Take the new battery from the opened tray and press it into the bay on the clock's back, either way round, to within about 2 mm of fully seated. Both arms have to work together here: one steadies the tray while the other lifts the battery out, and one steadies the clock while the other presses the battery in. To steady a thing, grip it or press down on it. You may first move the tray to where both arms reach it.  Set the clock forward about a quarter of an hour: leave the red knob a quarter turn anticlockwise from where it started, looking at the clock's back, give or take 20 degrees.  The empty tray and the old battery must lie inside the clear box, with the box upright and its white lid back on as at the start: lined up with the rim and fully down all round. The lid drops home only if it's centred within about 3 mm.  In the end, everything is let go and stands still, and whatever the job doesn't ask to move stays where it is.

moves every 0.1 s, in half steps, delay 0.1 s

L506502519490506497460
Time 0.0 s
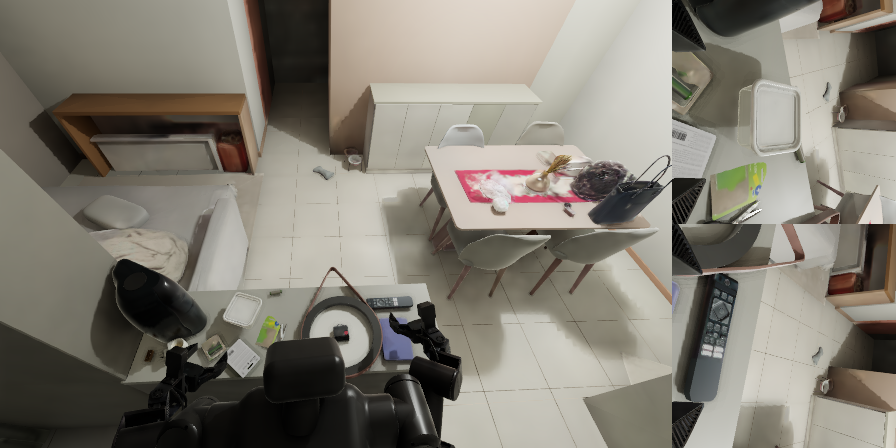C549 R567758367478557579596497529103e560750245 L402760331520559578597500475103e411722204

L510504537478512496460
L517488576472520497460
L524484601466526497460e318578756
L541478618476520502460e329518755
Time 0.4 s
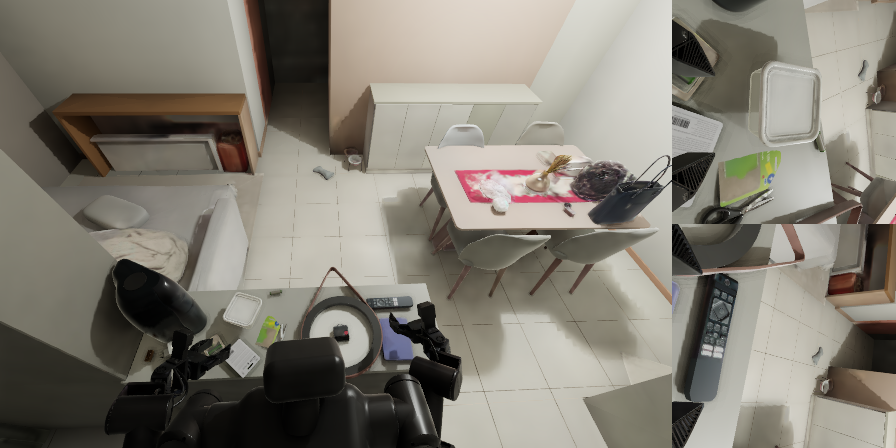C549 R567758367478557579596497529103e560750245 L408765338532574559594485468059e392730224

L554474622485514511464
L565488599476506516476e360394699
L570490589468502523489e353328707
L546498567448496535500e383308736
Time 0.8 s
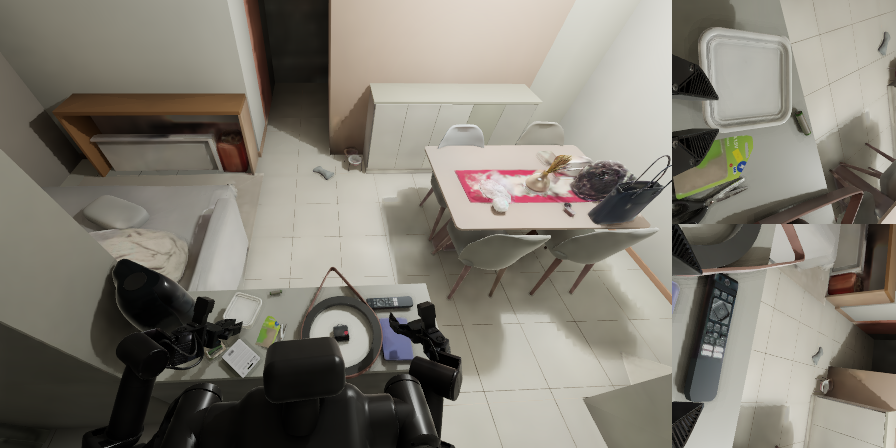C549 R567758367478557579596497529103e560750245 L422761355536577552590485460024e373728257

L506512543433488548500e447344752
L476512536426482557500e500374747
L464506537422480563500e539384743
L456498536428484561500e547376720
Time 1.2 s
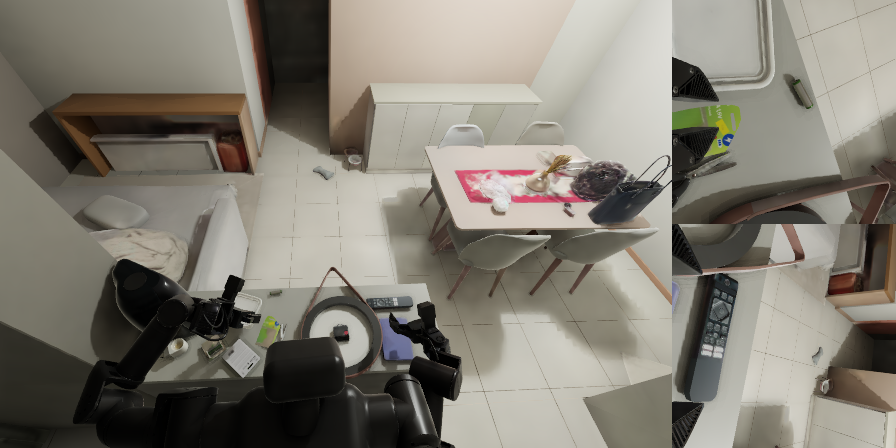C549 R567758367478557579596497529103e560750245 L432765359527591530592484464023e367714285

L456490536434488560500e553364696
L448482535453490552500e542382645
L447476533472492541500e529408595
L459476530492494525500e515440548
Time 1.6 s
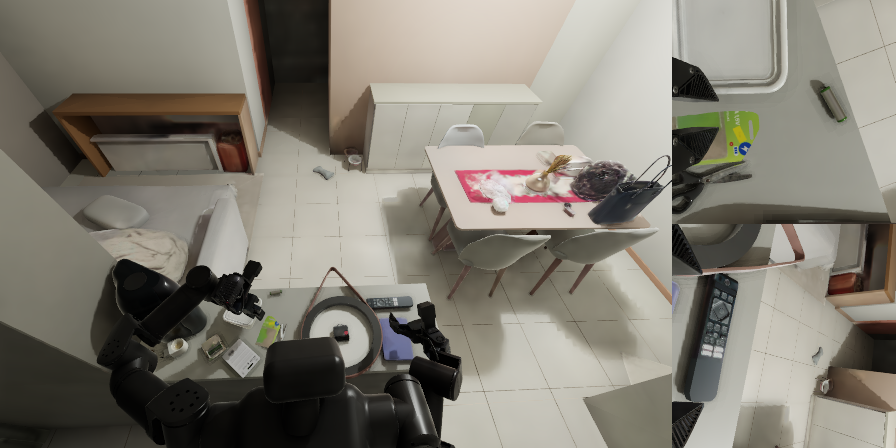C549 R567758367478557579596497529103e560750245 L428765361505600502595496470023e371703305

L484484521501498508500
L497496506
hold
hold
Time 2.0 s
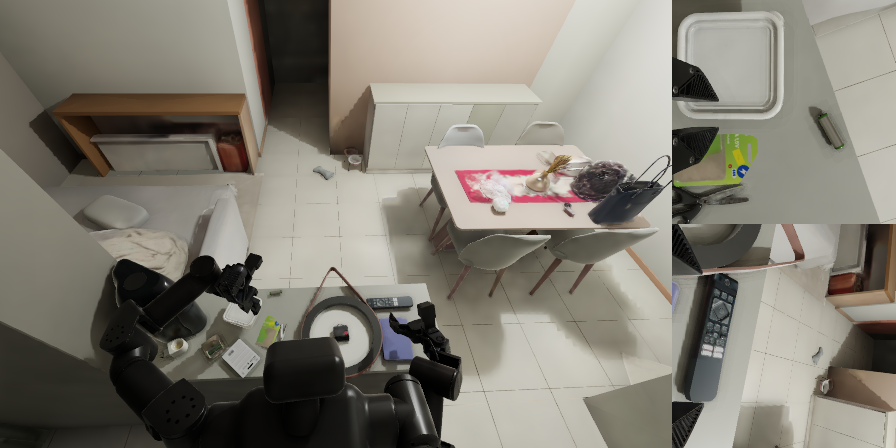C549 R567758367478557579596497529103e560750245 L426763363501600503596500471023e373698310

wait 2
L501516508498500502500
L505532515494502501500
L507538511494502501500
L506536505e509490513
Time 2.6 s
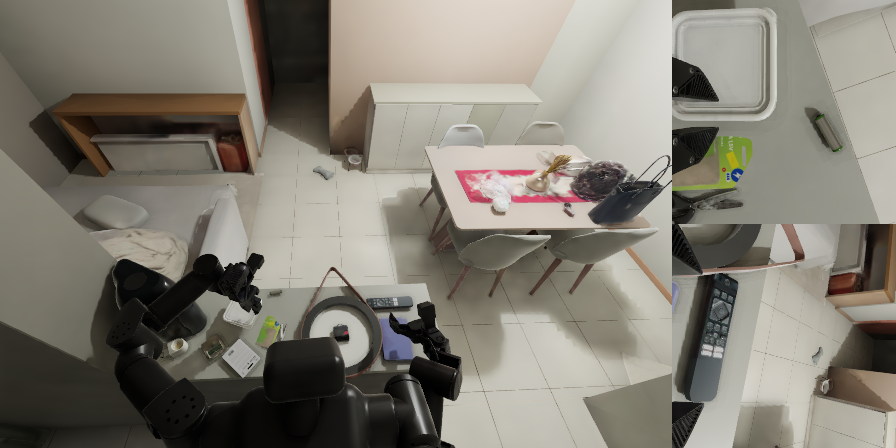C549 R567758367478557579596497529103e560750245 L427768366500600501596500470023e375699312

L502534500e501484506
L494524503
L496514504
L498506500
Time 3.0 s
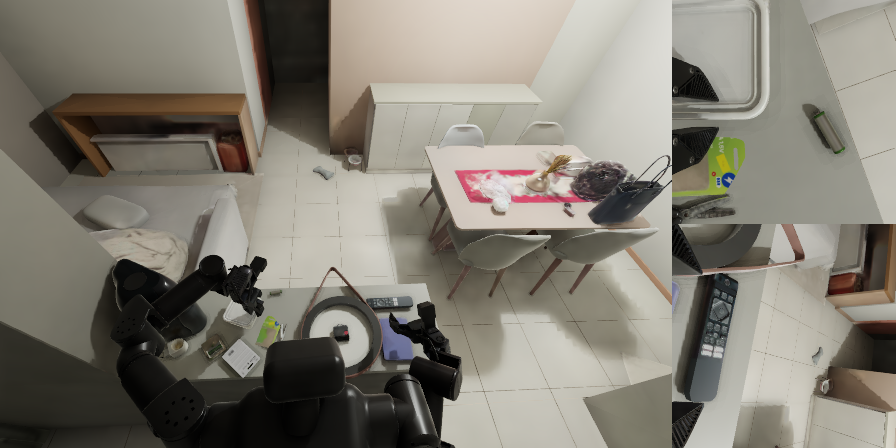C549 R567758367478557579596497529103e560750245 L427773366500600500595500470023e376698314

hold
hold
hold
L502500500500500500477
L500500500500500500477
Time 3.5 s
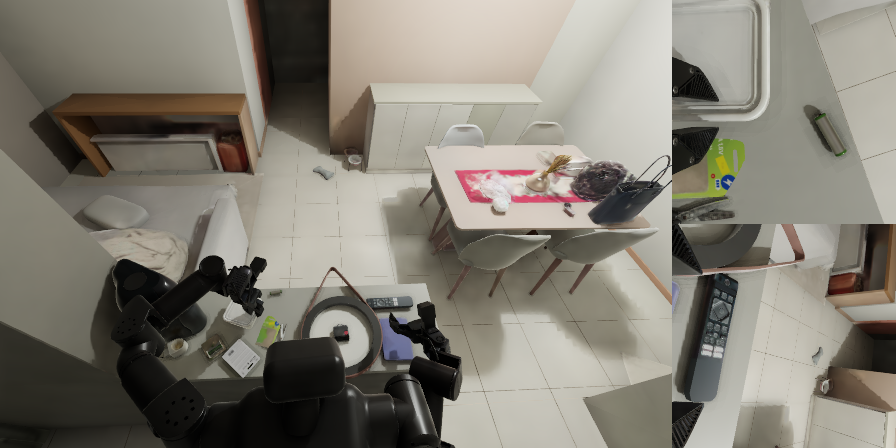C549 R567758367478557579596497529103e560750245 L427773366500600500595500470016e376698314

L500500500500500500485
L500500500500500500491
L500500500500500500491
L500500500500500500491
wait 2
L500482500
L502464500
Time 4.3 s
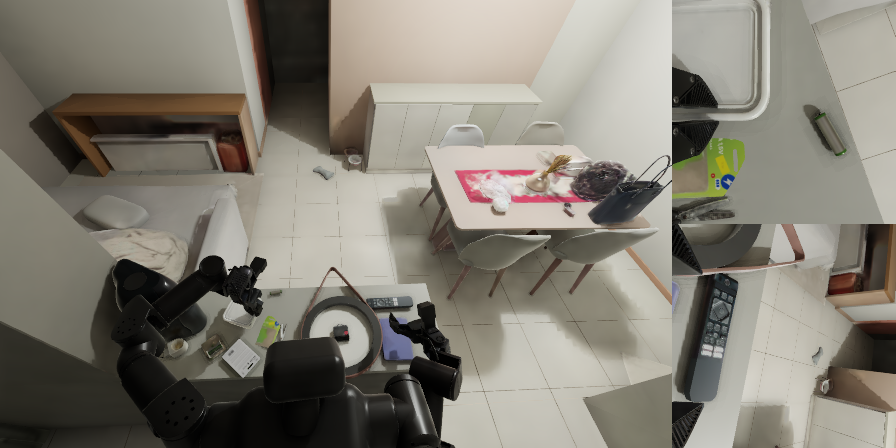C549 R567758367478557579596497529103e560750245 L427772365500600499595500470011e376697314

L516464506500494500490
L527474509502490500490e503462512
L561490510502482500490e516468524
L585492518502476502490
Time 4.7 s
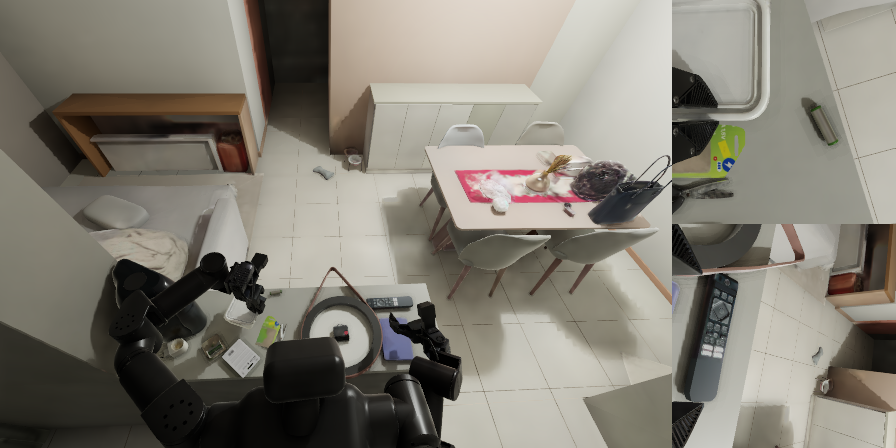C549 R567758367478557579596497529103e560750245 L433768367501600500598499480011e378694317

L609498517500474500490
L617504517500470500490
L609504513500472500490e558494546
L602504508498476500490e558488542
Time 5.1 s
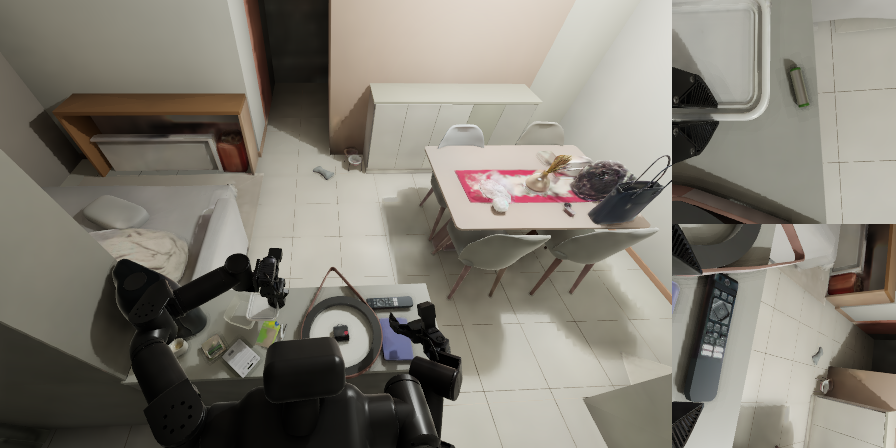C549 R567758367478557579596497529103e560750245 L452768371501600500600499501011e385694323

L571508511500484502490
L552516507502490500490
L524542502
L508562497e516512506
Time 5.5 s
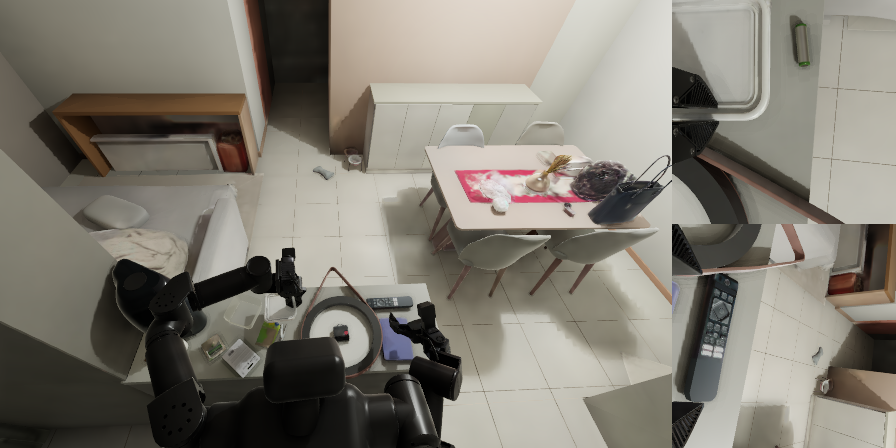C549 R567758367478557579596497529103e560750245 L466771373501600501599499512011e394694329

L499562494e512508505
L496548498
L500534502
L500530498
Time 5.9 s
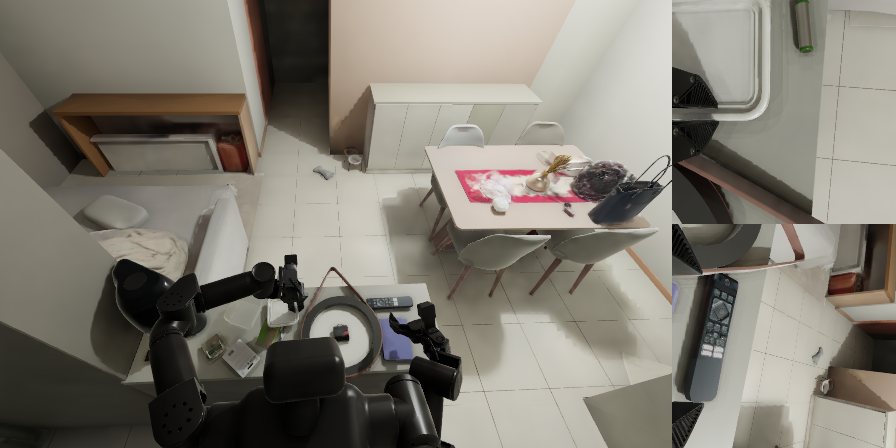C549 R567758367478557579596497529103e560750245 L466781373501600501599499512011e396696329

L500518498
L500506496
L500502498
hold
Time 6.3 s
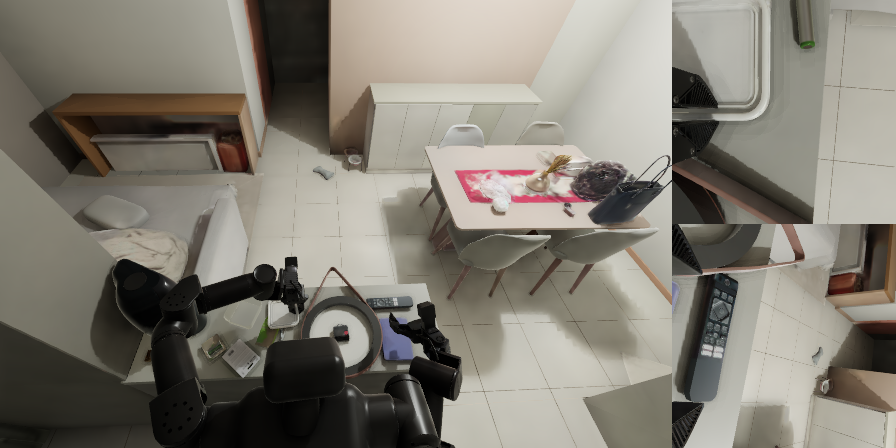C549 R567758367478557579596497529103e560750245 L466783373501600500599499513011e396697329

L500502498500500502514
L500502498500500502512
L500500498500500500510
hold
hold
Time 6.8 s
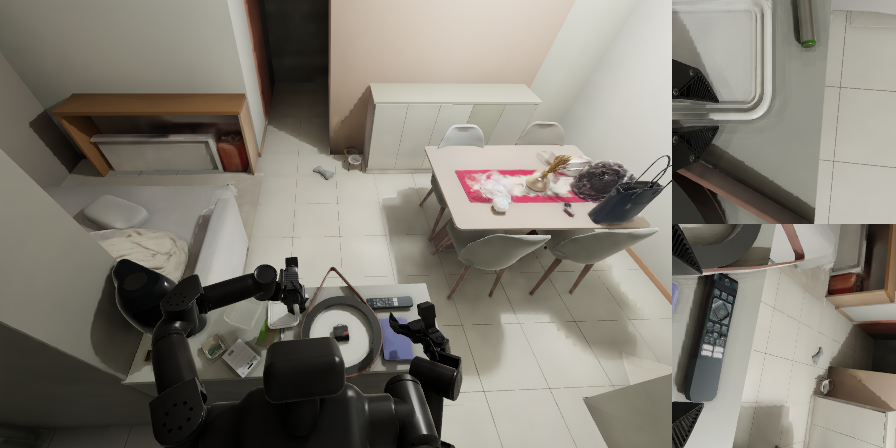C549 R567758367478557579596497529103e560750245 L466784372500600500599500512021e396697329

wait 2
L500474500
L500450502
L492430501504506498500
L482428496508510497500
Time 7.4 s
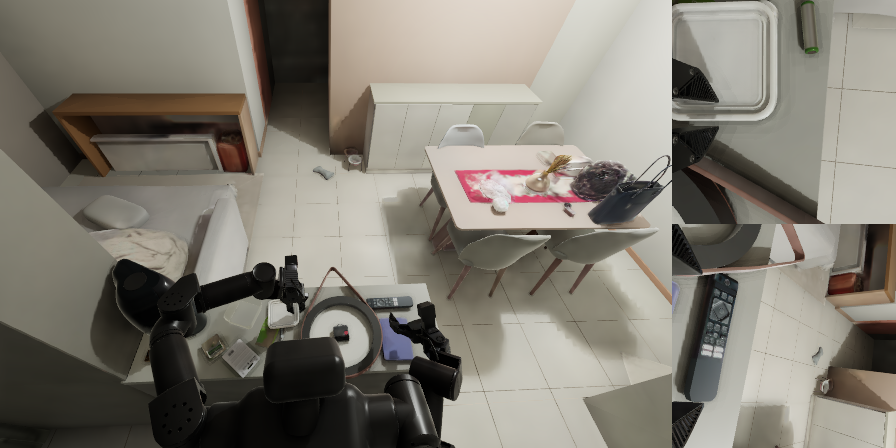C549 R567758367478557579596497529103e560750245 L466776372500600500599500511021e393694328

L458450482517522494500
L436474472523532490500
L416488458527538489500
L408492453529542489500
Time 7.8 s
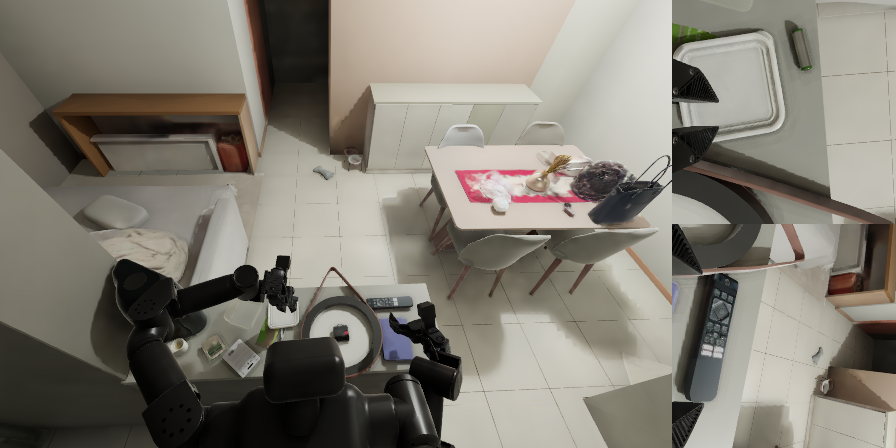C549 R567758367478557579596497529103e560750245 L455770366509598515599493488021e379690317

L405492449529542489500
L407494449529540489500
L401494446525538490500
L395496442521536492500
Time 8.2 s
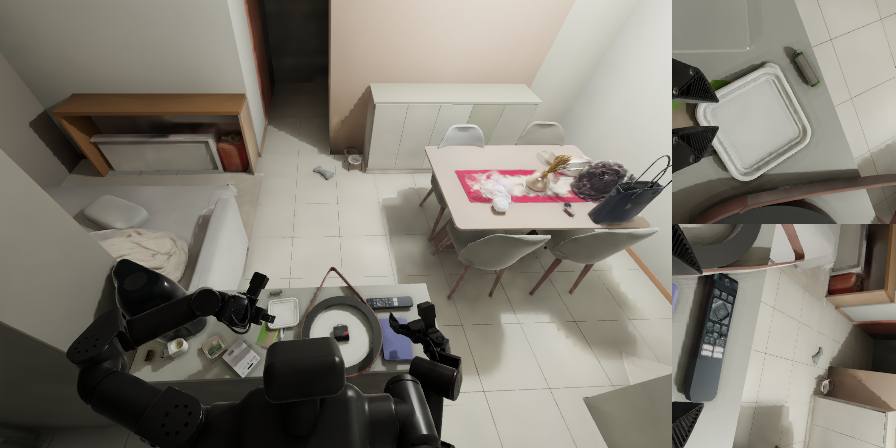C549 R567758367478557579596497529103e560750245 L438769356525592530588491454021e361687291

L387498439515528495500
L384500432508524497500
L384502434506524499500
L382502434504522498500
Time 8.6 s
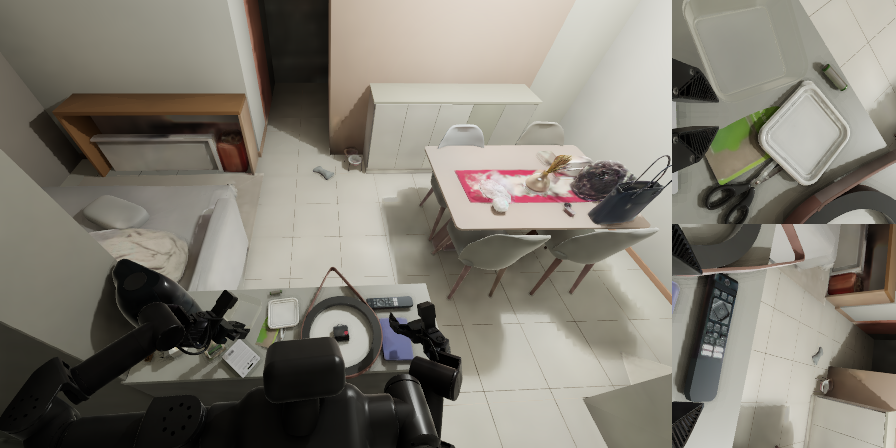C549 R567758367478557579596497529103e560750245 L416768345535588532575494434021e355681261

L386508431506518497500
L384514428511514495500e532436382
L387522427513506493500e535434409
L381532420511502493500
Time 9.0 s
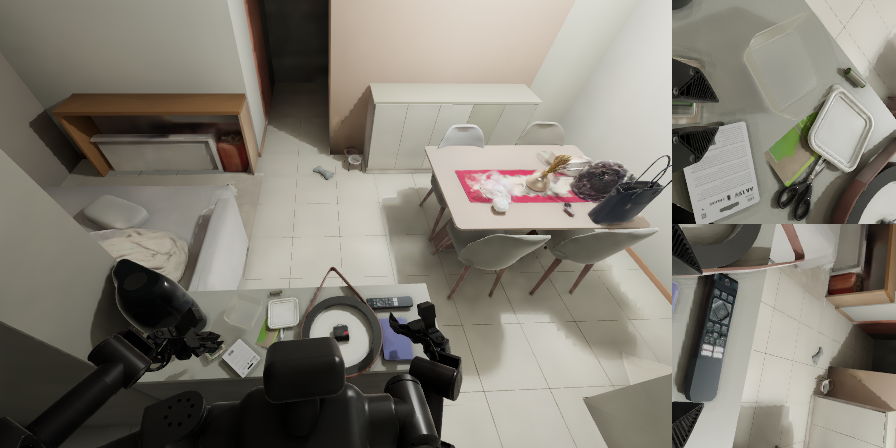C549 R567758367478557579596497529103e560750245 L396769334544583536565499424021e359674238

L408530435509500493500
L426522455506498497500
L464510478
L483504492
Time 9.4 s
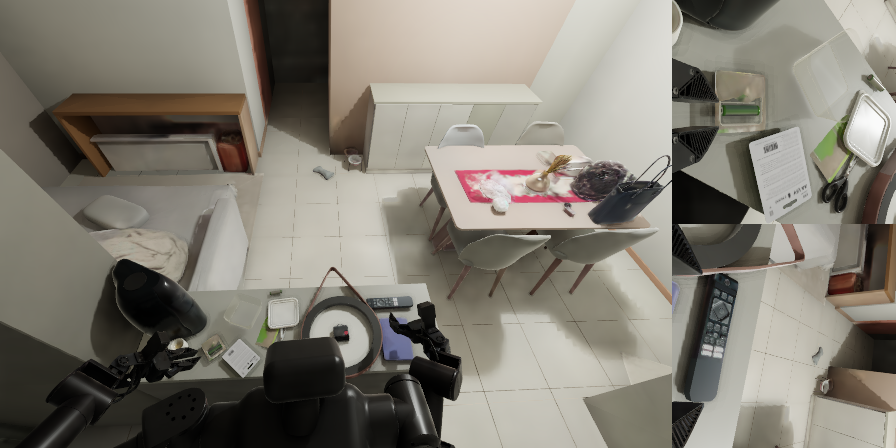C549 R567758367478557579596497529103e560750245 L382773324547579539564500423021e362670231

hold
hold
R500500500500500500460 L507508515505500494540
R500500500500500500460 L517514528509500489540
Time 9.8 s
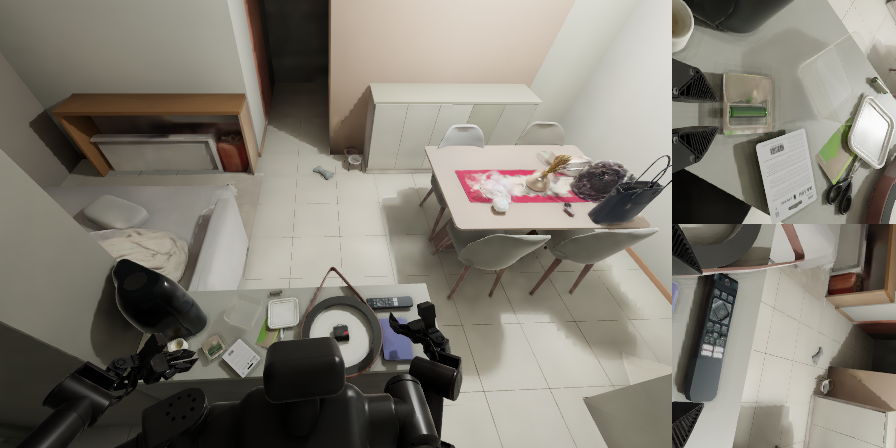C549 R567758367478557579596497529099e560750245 L382773325548578540564500423030e362671232

R500500500500500500460 L527522535511500485540
R500500500500500500460 L530524539514500483537
R500500500500500500460e519492492 L529526537511500485526
R500500500500500500460e523490490 L525526533509502487516
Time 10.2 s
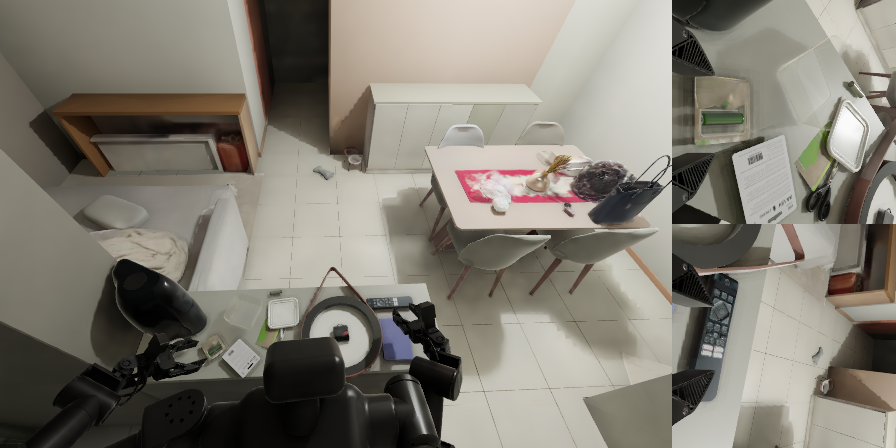C549 R566758368477557579596498529044e561749245 L388777332556568547564500423079e359677237

R506502497498500498469 L520526524507502493506
R500500500500500500483 L513528515
R498498502500500500493 L511524511
L509524509
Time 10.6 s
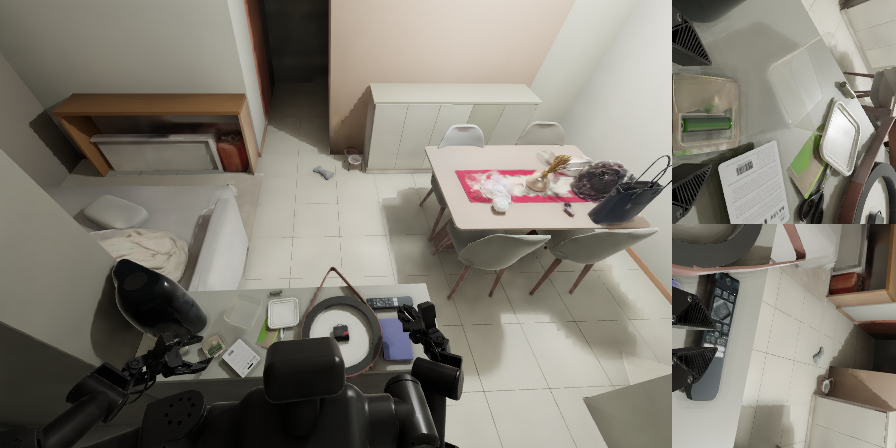C549 R567759367478557579596497529016e563748244 L391781336558565549564501423085e357680243

L506516505
Re513494491 L502506502
Re511494491
R504502496
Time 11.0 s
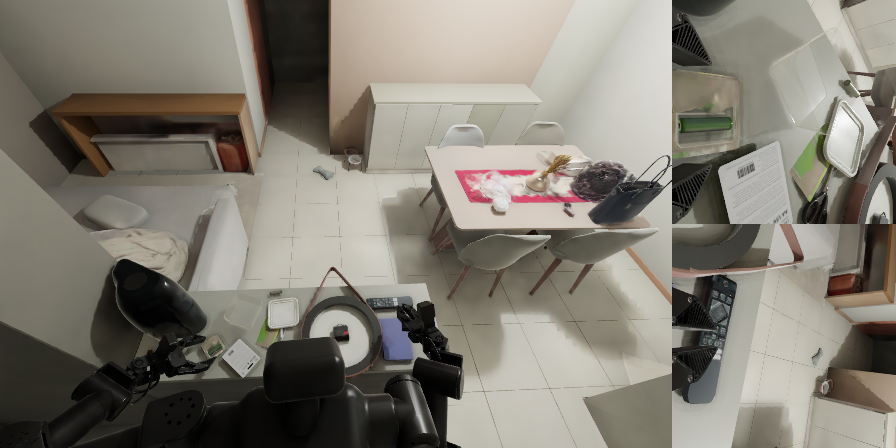C549 R567758367478557579596497529015e564748244 L392784336559565549564500423085e356682245

hold
hold
hold
hold
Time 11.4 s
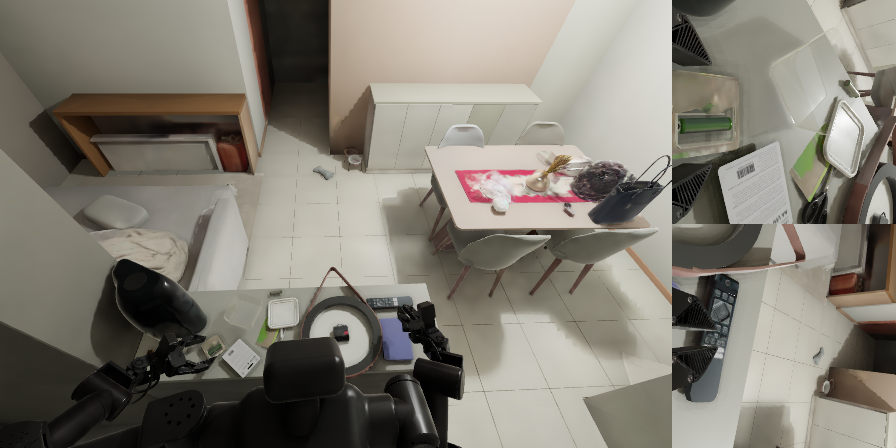C549 R567759367478557579596497529015e565748244 L392784337559565549564501423085e356682246

hold
L500500500500500498475
L500500500500500498475
L500502498500500500480
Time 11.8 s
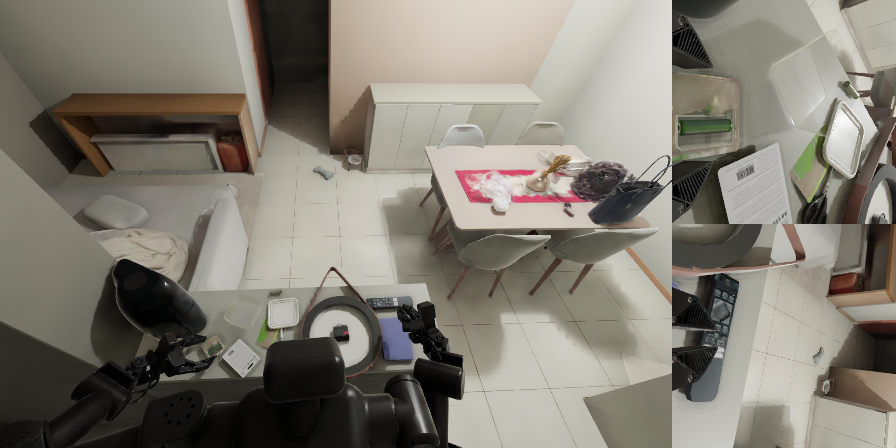C549 R567759367478557579596497529015e565748244 L391784337559564549564500423074e356682246

L500502498500500500487
L500502498500500500487
L500500498500500500487
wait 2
L498484498
L496468498
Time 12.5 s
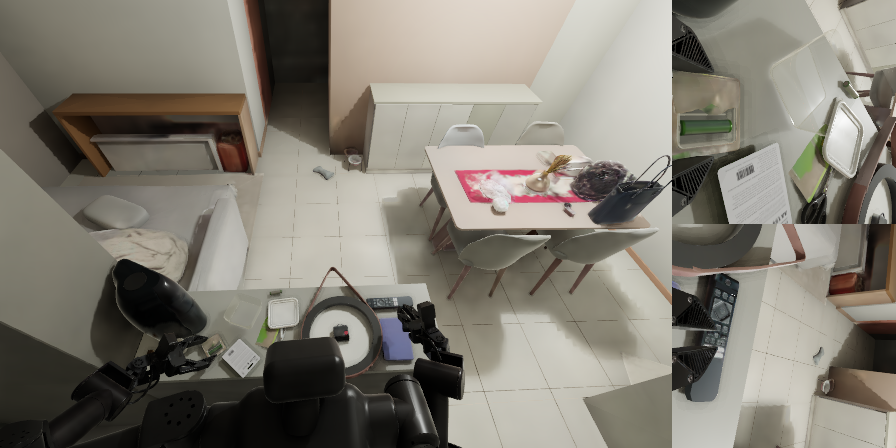C549 R567759367478557579596497529015e565748244 L391783336559565548563500423074e357681244

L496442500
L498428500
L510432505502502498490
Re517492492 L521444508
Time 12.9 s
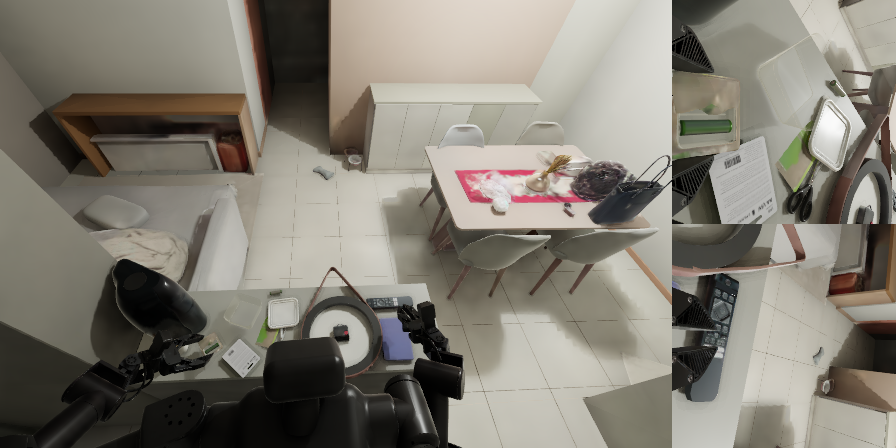C549 R567759367478557579596497529015e566747243 L392772336559565548563499422074e358678239

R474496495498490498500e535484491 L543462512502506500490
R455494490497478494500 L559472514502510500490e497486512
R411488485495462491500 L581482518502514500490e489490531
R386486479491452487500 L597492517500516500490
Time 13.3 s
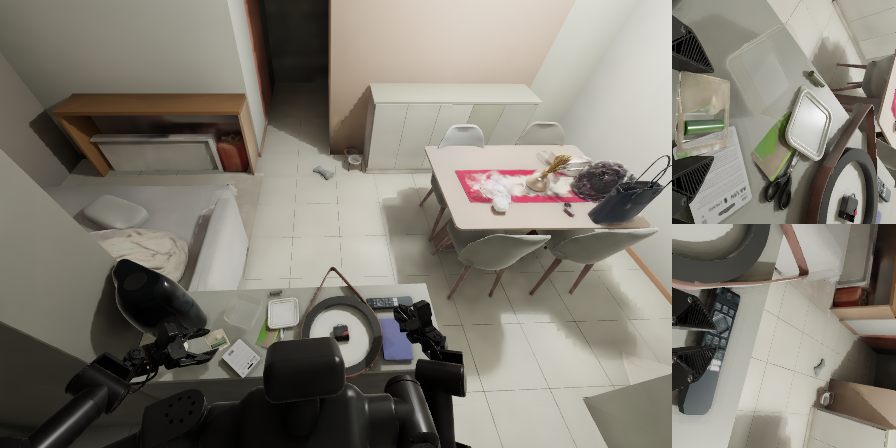C549 R558757366469560574591494542015e575744246 L402767339561565545559501419068e358676239

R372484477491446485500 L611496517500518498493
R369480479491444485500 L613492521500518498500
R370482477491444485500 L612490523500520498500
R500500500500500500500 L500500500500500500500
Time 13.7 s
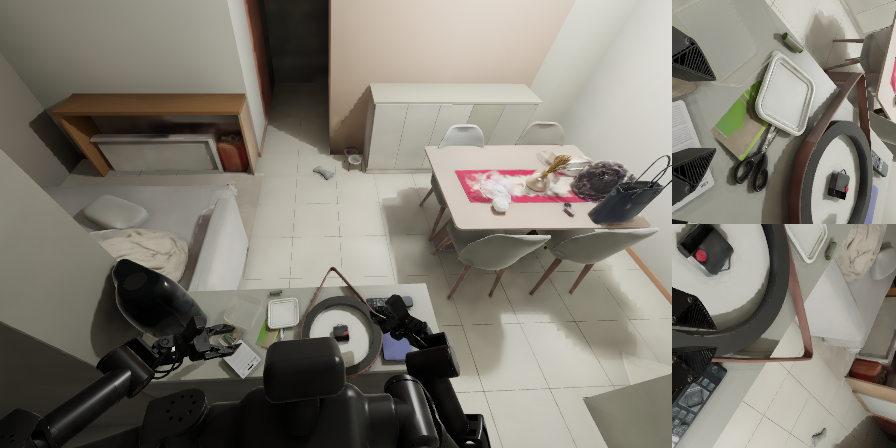C549 R533754360452569554568490573015e588739255 L423767342566565537549499413061e356678246

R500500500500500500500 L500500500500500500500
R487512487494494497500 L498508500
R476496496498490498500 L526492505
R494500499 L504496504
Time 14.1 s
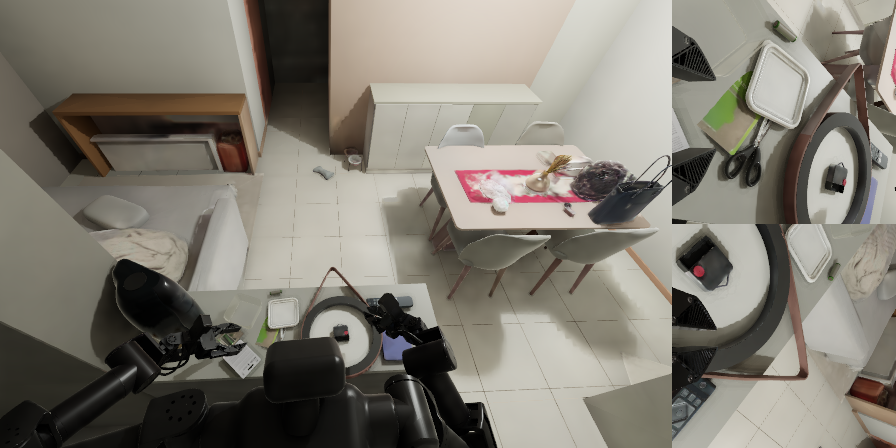C549 R534754361452569554568490573015e590738260 L423767341566566537549499413061e356678249

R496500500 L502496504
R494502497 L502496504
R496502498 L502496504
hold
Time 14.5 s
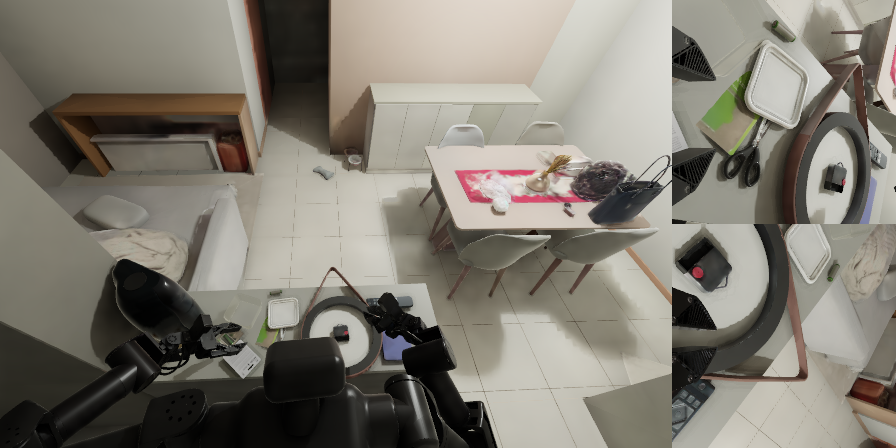C549 R533754360452569554568491573015e591738260 L423767342566565537549499413061e356679249

hold
hold
hold
L490502499505508509460
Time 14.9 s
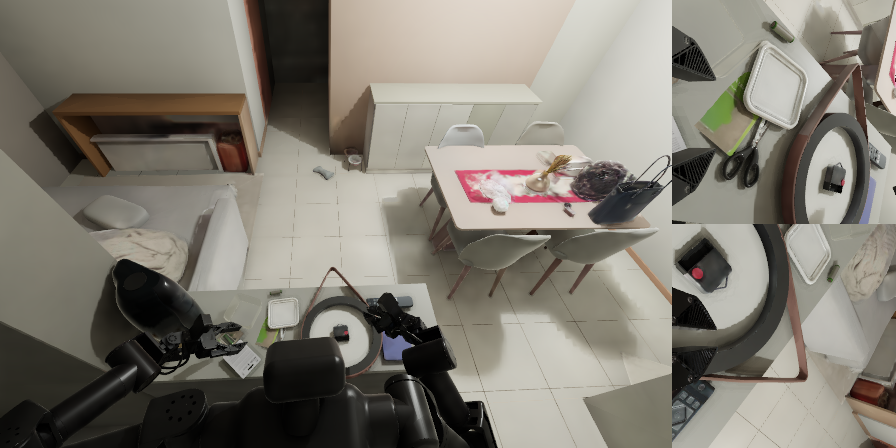C549 R533754360452569554568491573015e591738260 L423767342566565537549499413061e356678249

L480504500510514517460
L468504501517524528464
L456504500521530534481
L454504502519534536492
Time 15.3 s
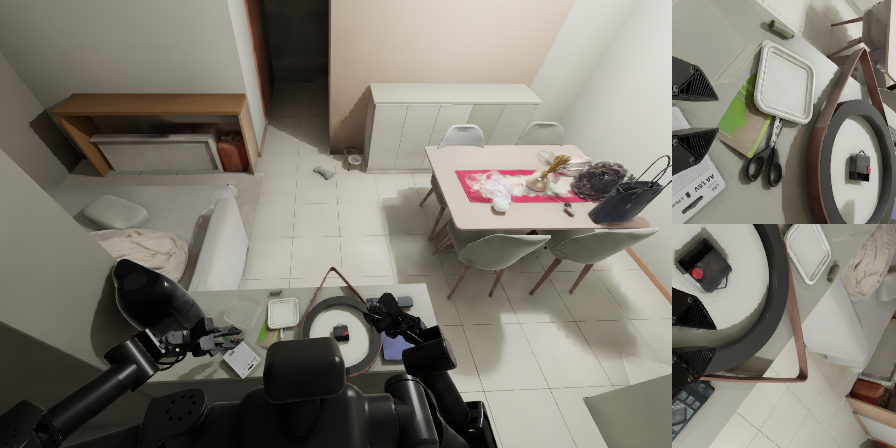C549 R533754360452569554568491573015e591738260 L417768342559573534532517407019e356678249

L454506502516536538500
L458506502508538537500
L462506500501540536500
L463504504498542538500
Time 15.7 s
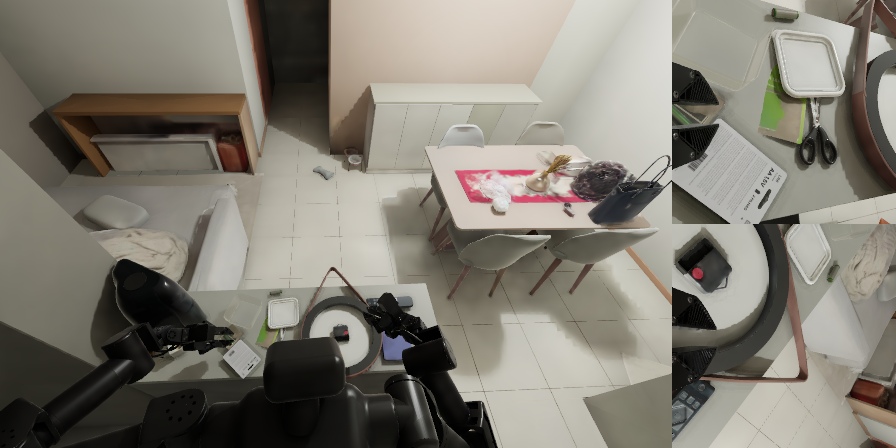C549 R533754360452569554568491573015e591738260 L409769341548584526503528404017e355678250

L465504505498542538500
L467502505497542536500
L467502505493542535500
L469502507489540535500
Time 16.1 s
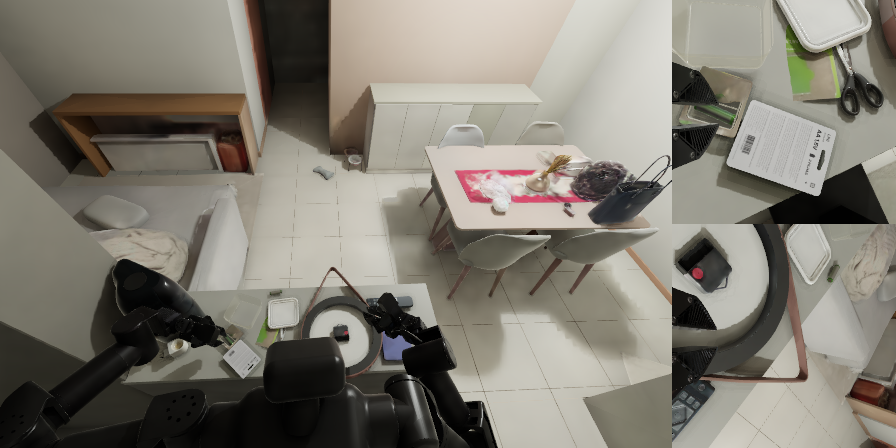C549 R533754360452569554568491573015e591738260 L400771340525596508462518409017e354681259

L473502505487538535500
L481502506491530527500
L489502507494522520500
L494502503495510510500
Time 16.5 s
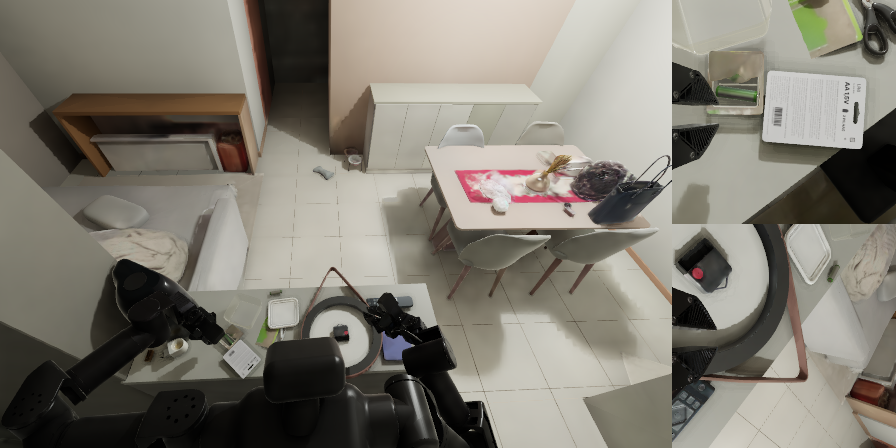C549 R533754360452569554568491573015e591738260 L395771341507600498443502418017e354684268

hold
hold
hold
hold
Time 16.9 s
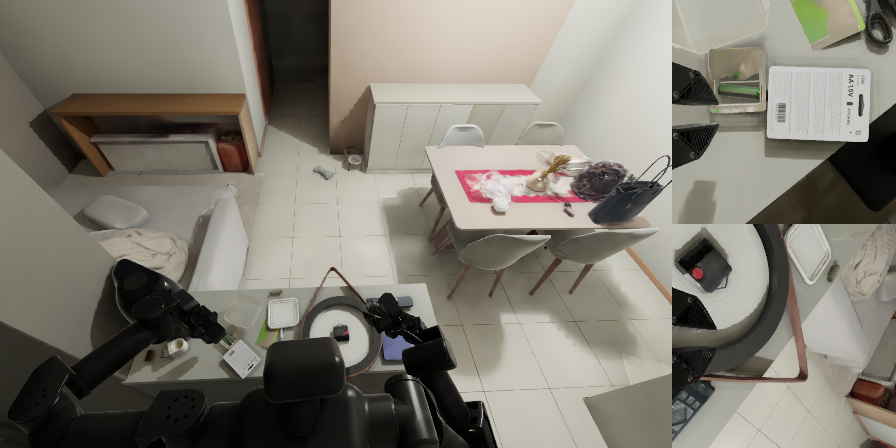C549 R533754360452569554568491573015e591738260 L395771341504600497440500420017e355685270

L506514497498498498500
L515528493496498496500
L519540490494498495500
L521542490494496495500
L513536491
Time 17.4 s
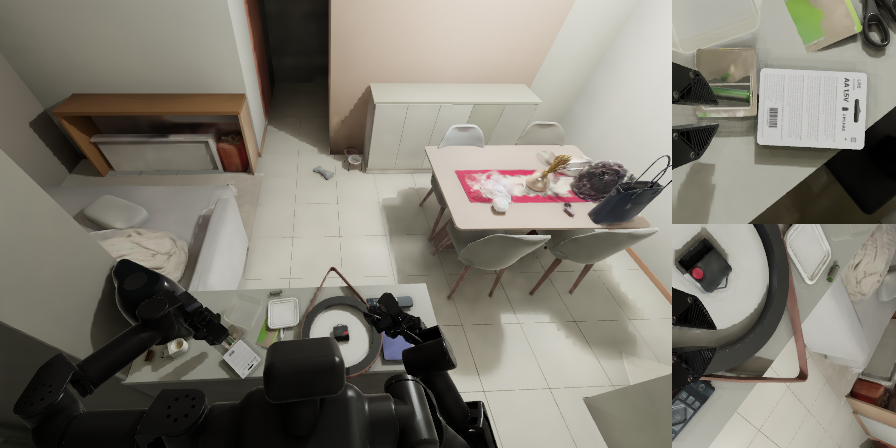C549 R533754360452569554568491573015e591738260 L399777341508600495442500419017e355686272

L507530493
L500526496
L500526496
L500518496
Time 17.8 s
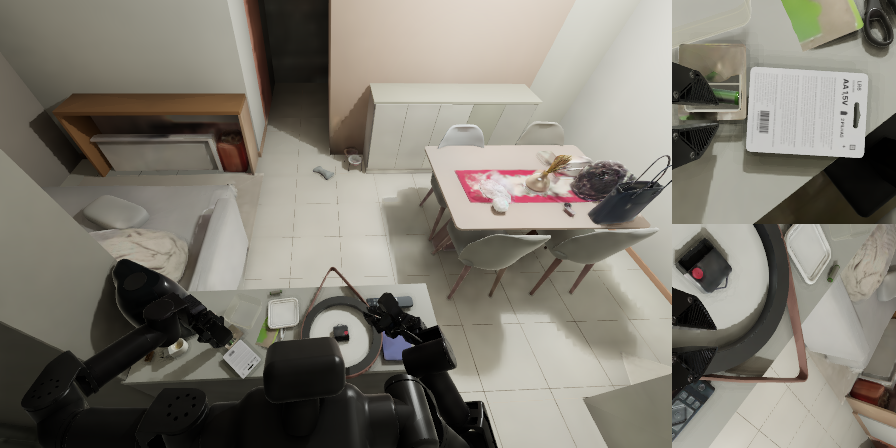C549 R533754360452569554568491573015e591738260 L399782341508600495442500418017e355688273

L501510494
L498504496
L498504498
L498504498
L498502498
L500502498
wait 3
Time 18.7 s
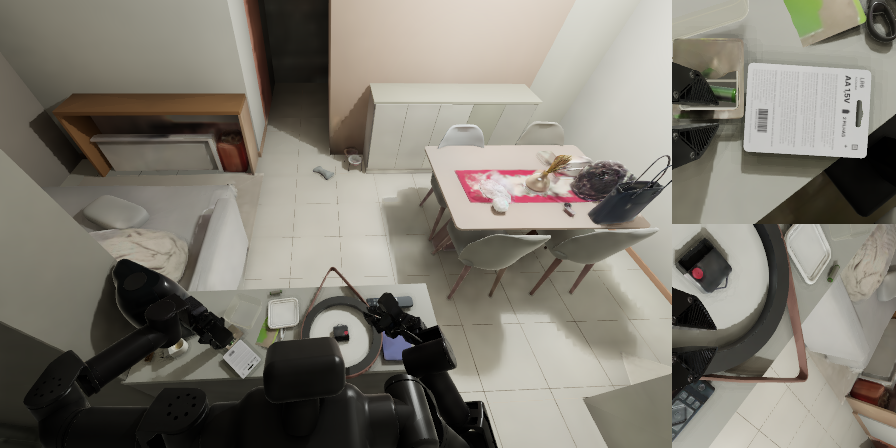C549 R533754360452569554568491573015e591738260 L399783340508600494442500418017e355688274

hold
L500500500500500498489
L500500500500500498489
L498500498500500500493
hold
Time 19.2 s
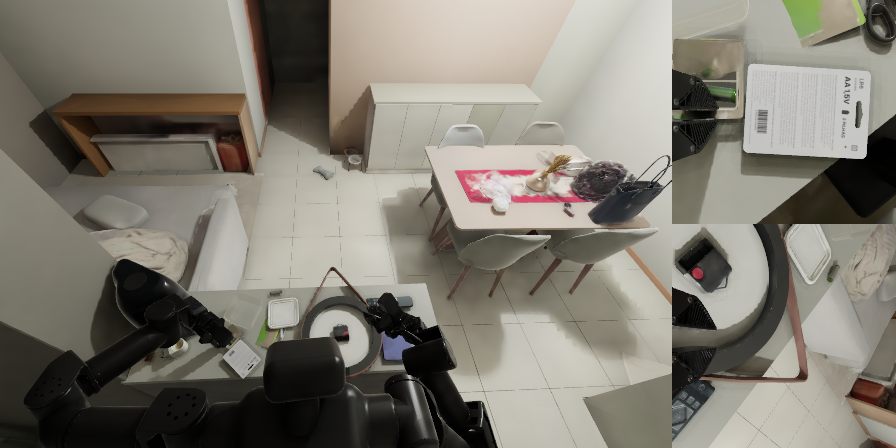C549 R533754360452569554568491573015e591738260 L399783340508599494442500418008e355688273

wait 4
L496500498500486500500
L492500495500470500500
L491500491500460500500
L489500491500458500500
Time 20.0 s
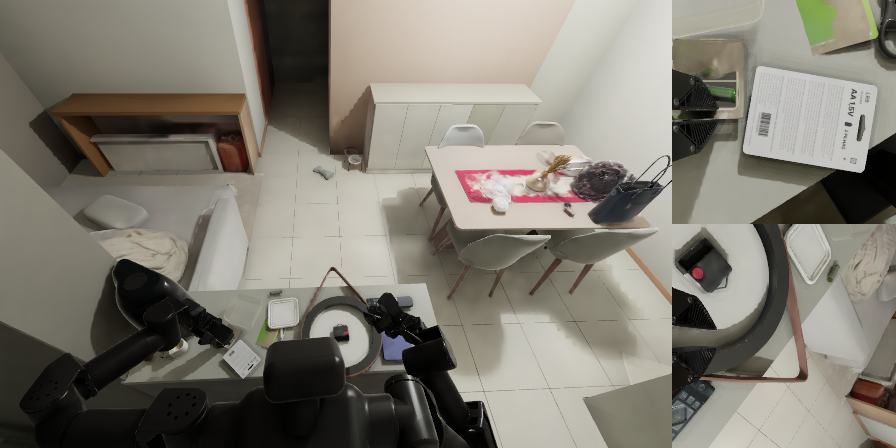C549 R533754360452569554568491573015e591738260 L398783340509599496459500409008e355687271

L491500489498458500500
L495498489498458500500
L501498488500458500500
L503500488500458500500
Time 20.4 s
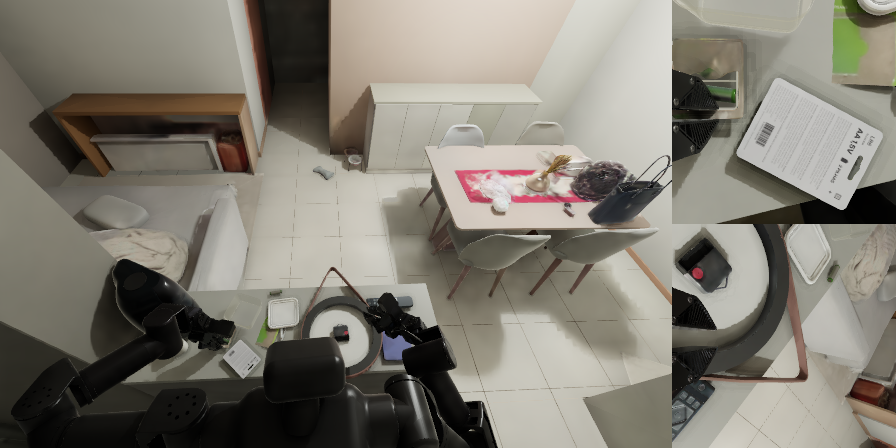C549 R533754360452569554568491573015e591738260 L397783338510599499489500401008e354685268

L503500490500460500500
L503498490500460500500
L503498488500458500500
L503498490500458500500
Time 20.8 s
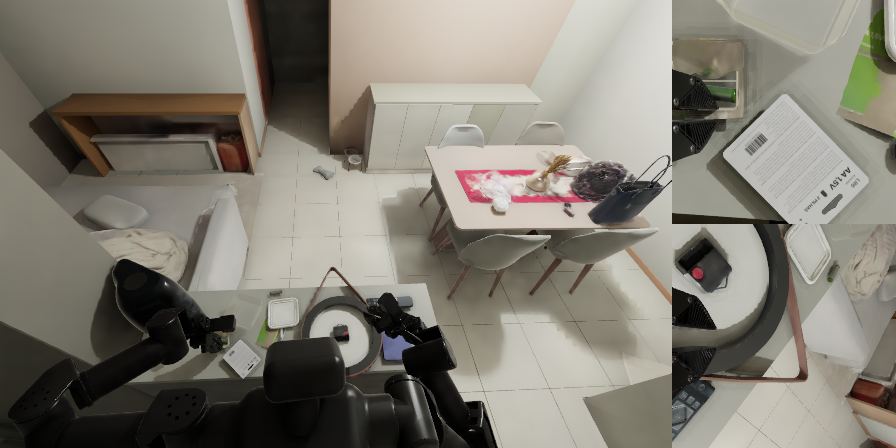C549 R533754360452569554568491573015e591738260 L397783336510599502520500402008e354685268

L505498490500458500500
L505498492500458500500
L505498492500460500500
L505498492500460500500
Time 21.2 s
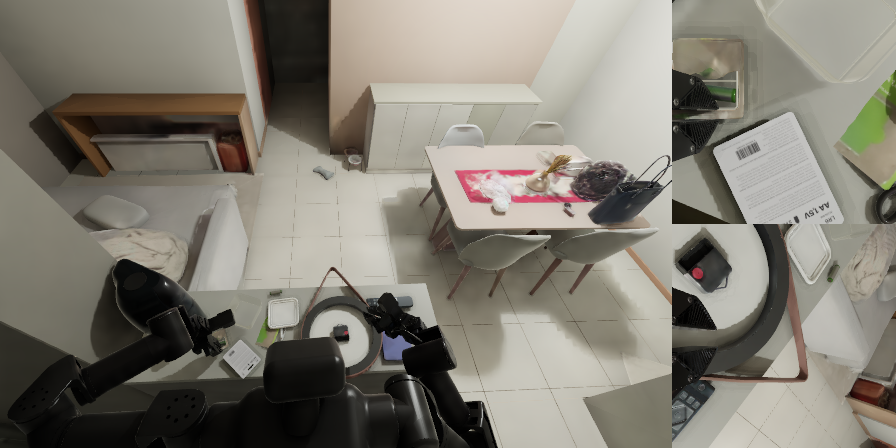C549 R533754360452569554568491573015e591738260 L397783333509599506550500413008e355685269

L503498494500464500500
L500498498500468500500
L500498502500482500500
L498498504
